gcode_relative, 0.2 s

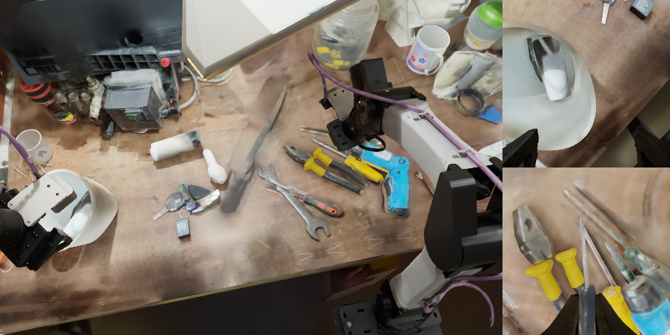R 382 -305 111, 34 9 -94, 29 -96 1, 11. L 240 274 233, 25 -23 -94, -78 -62 -6, 66. Camera -18 -19 857, 44 -9 -90, -20 -98 0

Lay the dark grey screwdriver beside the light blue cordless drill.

T1 G91 G1 X1.0 Y-29.7 Z-0.6 A-0.1 B-0.1 C-0.7 S0.0
T2 G91 G1 X0.0 Y-29.3 Z-1.6 A1.7 B1.7 C6.2 S64.7
